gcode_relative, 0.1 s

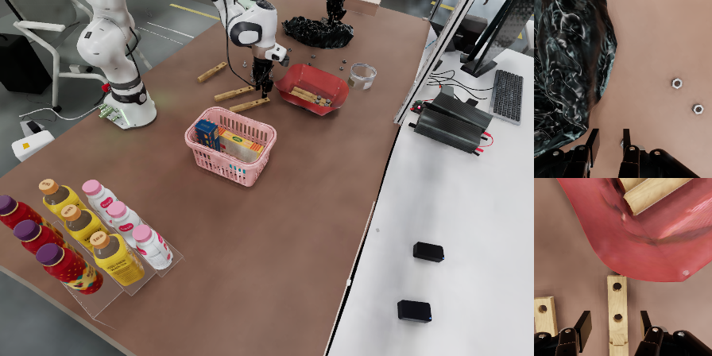R 402 -192 67, 0 0 -100, 81 -58 0, 56. L 510 384 161, 1 0 -100, 80 -60 0, 30. Camera 847 -1137 852, -22 55 -80, 89 45 6

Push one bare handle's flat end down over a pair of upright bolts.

T1 G91 G1 X0.1 Y-0.4 Z-10.2
T2 G91 G1 X0.1 Y-0.4 Z-0.2 A0.0 B0.0 C0.0 S30.1
